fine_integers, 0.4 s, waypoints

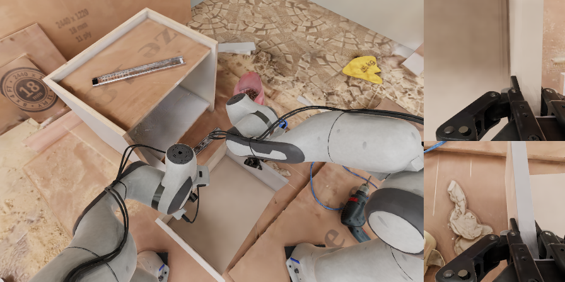R 370 -158 166, -39 -39 -84, -71 70 1, 18. L 264 169 158, -10 8 -99, 69 72 -1, 18. Camera 87 81 984, 45 -4 -89, -5 -100 2
37048,-15794,16617,10032,-23895,2898,1769,26380,16895,15828,-11291,-28028,-564,1761

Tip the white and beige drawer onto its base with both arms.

36323,-14636,13549,10218,-24084,2847,37,26949,18393,12324,-11189,-27791,-847,24
